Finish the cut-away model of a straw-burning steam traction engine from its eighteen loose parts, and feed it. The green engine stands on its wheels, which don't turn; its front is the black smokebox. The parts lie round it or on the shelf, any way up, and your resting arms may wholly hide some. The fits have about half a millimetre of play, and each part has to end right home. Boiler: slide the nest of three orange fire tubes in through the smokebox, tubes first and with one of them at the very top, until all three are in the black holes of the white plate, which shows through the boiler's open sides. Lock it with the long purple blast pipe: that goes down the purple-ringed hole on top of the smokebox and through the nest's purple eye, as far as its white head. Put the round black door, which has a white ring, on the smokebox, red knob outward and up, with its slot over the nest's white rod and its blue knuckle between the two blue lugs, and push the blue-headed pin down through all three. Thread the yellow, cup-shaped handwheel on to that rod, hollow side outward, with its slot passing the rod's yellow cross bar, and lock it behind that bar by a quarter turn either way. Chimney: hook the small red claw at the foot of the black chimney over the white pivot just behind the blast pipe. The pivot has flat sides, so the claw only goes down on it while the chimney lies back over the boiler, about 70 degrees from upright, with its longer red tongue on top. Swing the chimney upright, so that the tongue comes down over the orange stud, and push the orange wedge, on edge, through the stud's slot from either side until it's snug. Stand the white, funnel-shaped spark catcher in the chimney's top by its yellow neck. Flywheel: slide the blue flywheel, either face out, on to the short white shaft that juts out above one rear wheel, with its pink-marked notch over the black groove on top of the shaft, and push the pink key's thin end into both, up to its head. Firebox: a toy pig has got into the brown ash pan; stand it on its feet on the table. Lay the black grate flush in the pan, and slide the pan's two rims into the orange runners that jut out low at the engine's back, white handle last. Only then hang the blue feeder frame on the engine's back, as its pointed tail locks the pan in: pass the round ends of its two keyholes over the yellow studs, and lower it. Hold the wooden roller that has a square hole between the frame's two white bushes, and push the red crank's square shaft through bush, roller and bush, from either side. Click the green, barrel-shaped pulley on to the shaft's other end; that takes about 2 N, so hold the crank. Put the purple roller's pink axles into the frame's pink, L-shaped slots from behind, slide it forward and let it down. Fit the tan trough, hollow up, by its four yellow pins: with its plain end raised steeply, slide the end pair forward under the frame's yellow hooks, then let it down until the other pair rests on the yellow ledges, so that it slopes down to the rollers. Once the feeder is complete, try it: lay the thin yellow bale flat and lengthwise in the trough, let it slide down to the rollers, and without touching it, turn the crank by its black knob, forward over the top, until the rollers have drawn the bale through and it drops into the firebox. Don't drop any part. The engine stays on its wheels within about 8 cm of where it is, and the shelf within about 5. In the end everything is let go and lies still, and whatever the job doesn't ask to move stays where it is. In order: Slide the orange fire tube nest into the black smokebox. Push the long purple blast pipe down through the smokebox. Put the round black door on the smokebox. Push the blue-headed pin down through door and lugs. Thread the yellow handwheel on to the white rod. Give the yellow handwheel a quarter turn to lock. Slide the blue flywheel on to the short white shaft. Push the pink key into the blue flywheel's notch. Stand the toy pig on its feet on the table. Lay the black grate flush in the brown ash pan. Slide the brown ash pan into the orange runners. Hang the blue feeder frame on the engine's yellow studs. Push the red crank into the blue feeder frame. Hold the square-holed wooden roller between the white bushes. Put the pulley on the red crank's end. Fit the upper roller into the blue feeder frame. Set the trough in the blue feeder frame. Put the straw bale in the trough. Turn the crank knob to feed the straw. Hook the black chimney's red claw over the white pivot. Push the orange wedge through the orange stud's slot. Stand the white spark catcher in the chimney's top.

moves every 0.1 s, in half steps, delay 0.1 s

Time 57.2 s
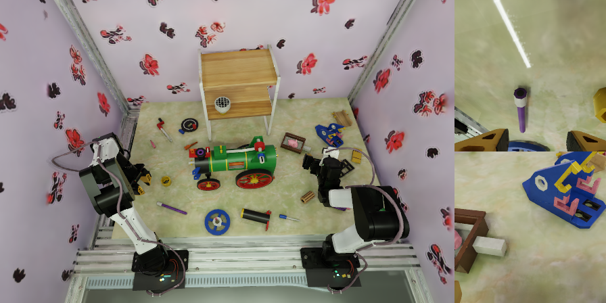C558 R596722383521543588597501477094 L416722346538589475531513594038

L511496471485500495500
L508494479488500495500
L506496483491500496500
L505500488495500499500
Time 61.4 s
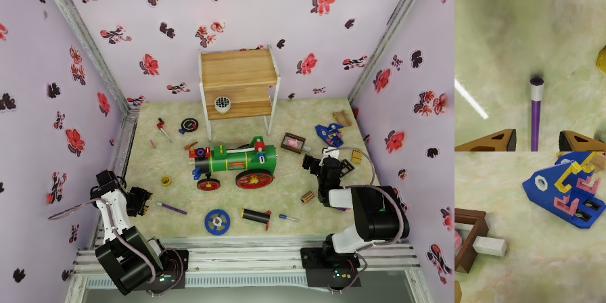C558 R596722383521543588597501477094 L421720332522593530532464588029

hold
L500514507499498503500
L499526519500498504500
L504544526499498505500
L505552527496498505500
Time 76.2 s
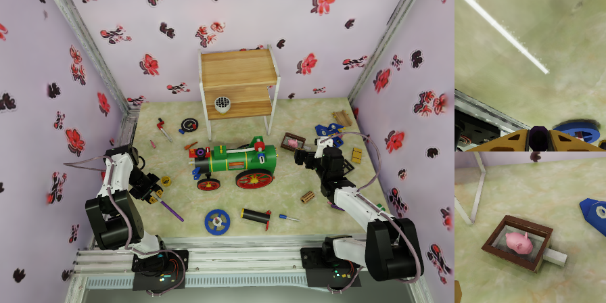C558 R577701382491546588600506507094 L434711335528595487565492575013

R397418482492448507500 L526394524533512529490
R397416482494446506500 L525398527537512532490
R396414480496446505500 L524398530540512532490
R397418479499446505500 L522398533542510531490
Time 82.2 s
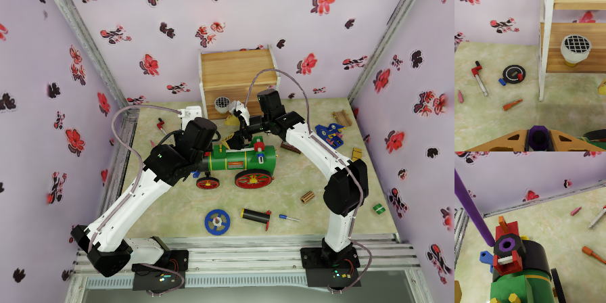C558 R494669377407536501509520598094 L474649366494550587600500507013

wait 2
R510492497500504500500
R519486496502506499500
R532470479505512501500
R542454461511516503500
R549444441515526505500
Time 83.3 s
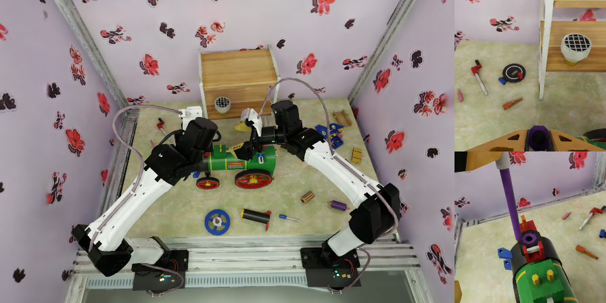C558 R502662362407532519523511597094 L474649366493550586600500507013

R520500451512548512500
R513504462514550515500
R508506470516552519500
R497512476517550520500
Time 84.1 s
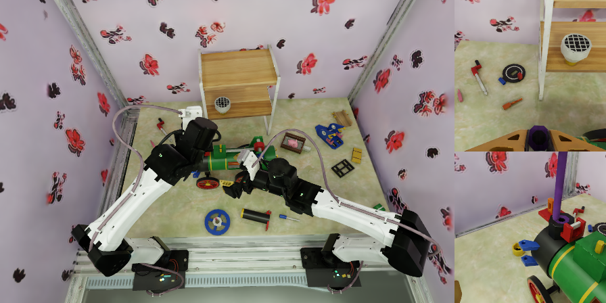C558 R496672342414521546548504588094 L474649366493550586600500507013

R485528518504522511500
R492532518501516506500
R497532518499514503500
R498532513497510499500
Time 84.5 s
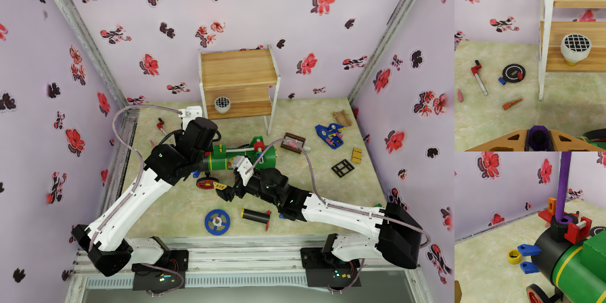C558 R493677343416518551552503585094 L474649366493550586600500507013

R499530510497508499500
R500530507497508499500
R500530507497508499500
R501530506496508498500
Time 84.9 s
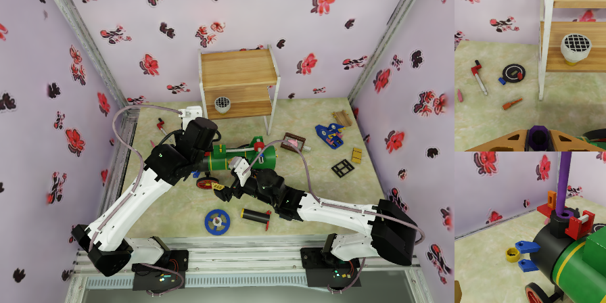C558 R491679343416519551553503585094 L474649366493550586600500507013

R502532508496508498500
R504530507496508498500
R504526507497508499500
R508520505497506499500
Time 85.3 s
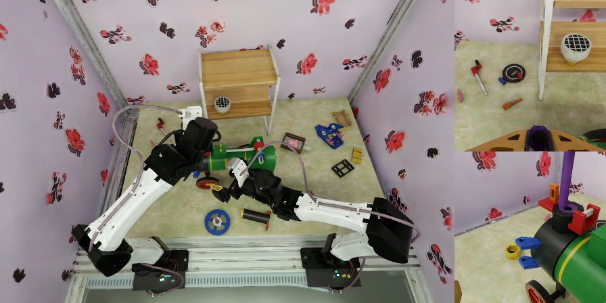C558 R490681343417521551553503585094 L474649366493550586600500507013

R508518505497506499500
R510516506497508499500
R510516506497506499500
R510516506497508499500
R508514505497506499500
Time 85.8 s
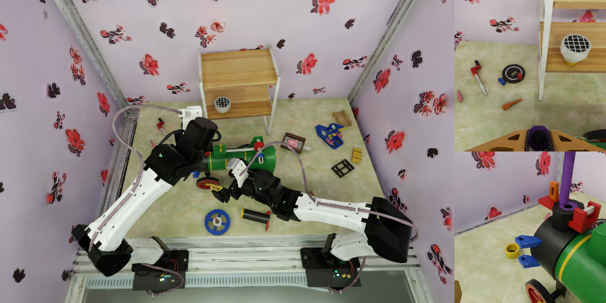C558 R490683344417521552553503584094 L474649366494550586600500507013

R505508504
R502502503
R501502502
hold
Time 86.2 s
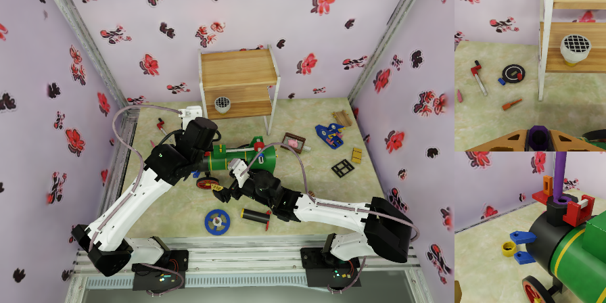C558 R491683344418521553555504583094 L474649366494550586600500507013

hold
hold
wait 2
L495502503503500501490
L491506508505498501490
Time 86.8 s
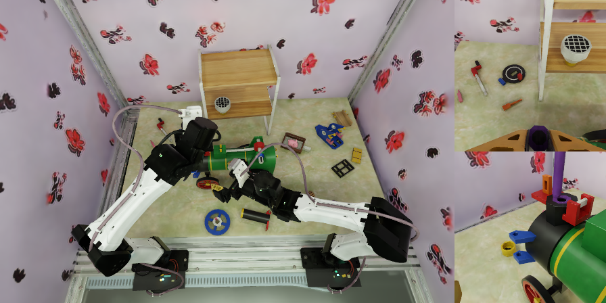C558 R491684344418521554556504583094 L474649366494549587600500508013

L490506506506498503490
L487514505508500505490
L484512505510500506490
L482506501509500504490
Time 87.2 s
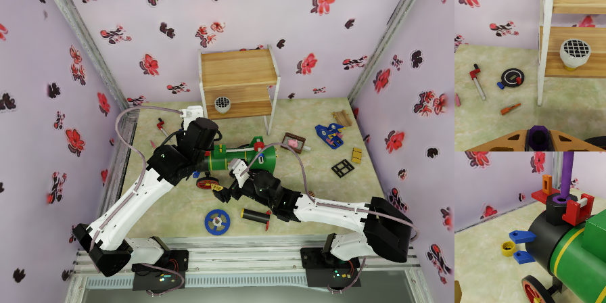C558 R491684344418521554556504583094 L474651368493547588600500508013

L487498498508500502490
L489494497
L490498494
L489504493
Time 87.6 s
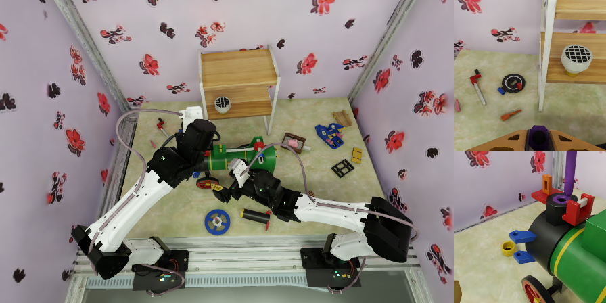C558 R491684344418521554556504583094 L474650369493544590600499509013

L488506491
L490504492
L495500496
hold
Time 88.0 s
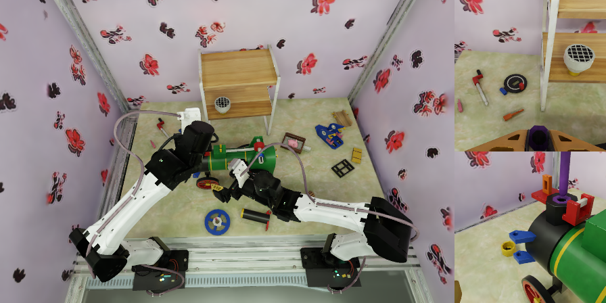C558 R491684344418521554556504583094 L472650368492543590600500508013

L500504500
L500504500
hold
hold
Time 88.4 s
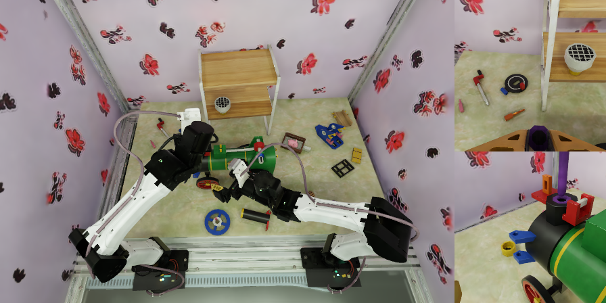C558 R491684344418521554556504583094 L472650368492543590600501508013

hold
L505498501498500501490
L508496502497502502490
L508496502
L508496502
L508500502
L508500502
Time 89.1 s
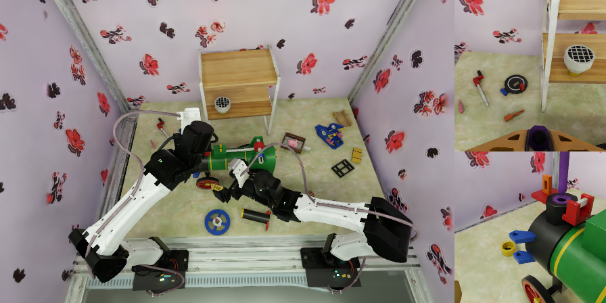C558 R491684344418521554556504583094 L472649368492543590600500508013

L505504501
L503506498
L501508497
L502506499
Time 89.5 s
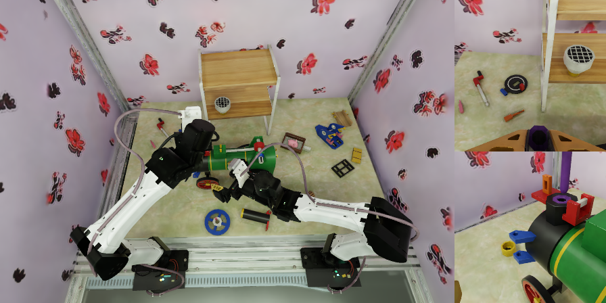C558 R491684344418521554556504583094 L473650368492544589600502508013

L502504499
L503504501
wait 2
L500504500
L500506500
L500506500
L502506499
L502506499
L500508500
L500508500
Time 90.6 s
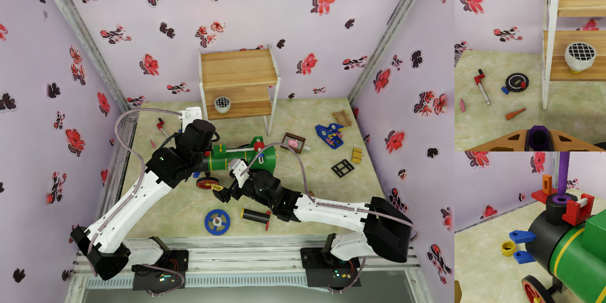C558 R491684344418521554556504583094 L473650368492545589600502508013

L501506502
L503500501
L502502499
hold
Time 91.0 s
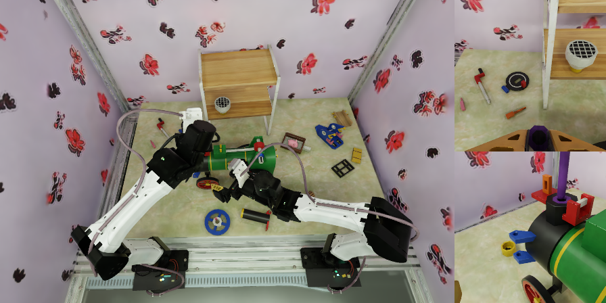C558 R491684344418521554556504583094 L473651368491545589600503508013

hold
L499504498
L499506498
L499508498
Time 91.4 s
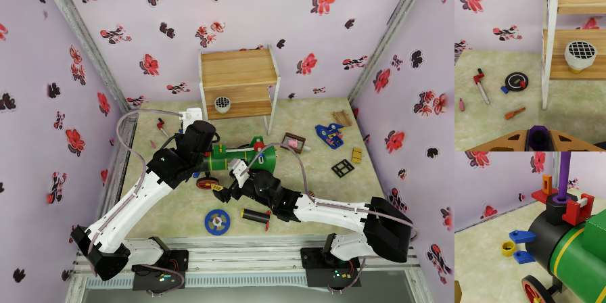C558 R491684344418521554556504583094 L473651368492544589600502508013

L499510498
L499516498
L499520498
L500526500
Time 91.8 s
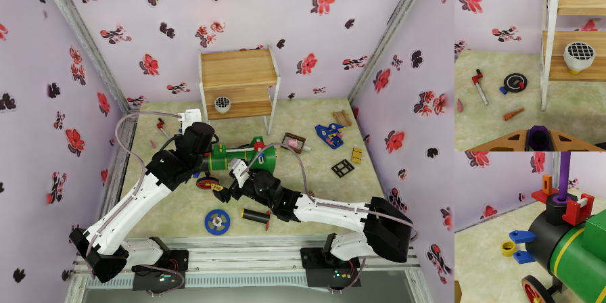C558 R491684344418521554556504583094 L472651368493543590600500508013

L501532502
L504534502493500504490
L505540504492500507490
L505546504492500507490
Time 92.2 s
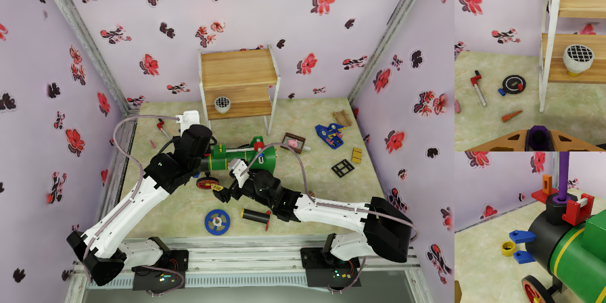C558 R491684344418521554556504583094 L472651367493541591600498508013

L500500500500500500490
L500500500500500500490
hold
hold
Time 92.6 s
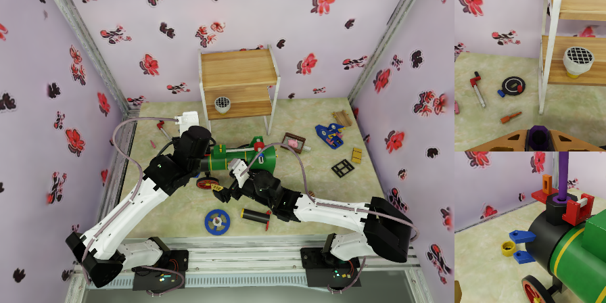C558 R491684344418521554556504583094 L472651367493540591600497508013

L505504504493500504490
L510504508487500510490
L509508507489500509490
L506510503490500506490
L503516498495500503490
L502522499495500503490
